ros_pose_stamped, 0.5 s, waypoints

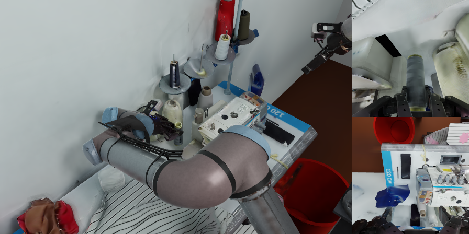R 369 -369 422, 47 -2 -88, -2 100 -3, 88. L 681 -58 121, -29 -77 -57, 94 -34 -1, 35. Camera 86 574 1038, 49 -52 -70, -72 -69 0
right_pose: {position: {x: 0.3687, y: -0.3685, z: 0.4220}, orientation: {x: -0.011, y: 0.971, z: -0.012, w: 0.240}}
right_gripper: {position: 0.0876}
left_pose: {position: {x: 0.6810, y: -0.0585, z: 0.1209}, orientation: {x: 0.725, y: 0.508, z: -0.382, w: 0.264}}
left_gripper: {position: 0.0353}

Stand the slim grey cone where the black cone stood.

left_pose: {position: {x: 0.6802, y: -0.0591, z: 0.1050}, orientation: {x: 0.727, y: 0.506, z: -0.383, w: 0.263}}
left_gripper: {position: 0.0000}
